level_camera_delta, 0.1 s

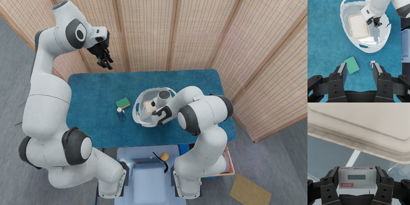R 76 1167 529, -1 100 0, 84 1 54, 52. L -219 651 602, 34 94 3, 7 0 -100, 40. Camera 1198, 1 87 49, 100 -2 0

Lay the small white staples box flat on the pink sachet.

R501398500500499499460 L500500500500500500501
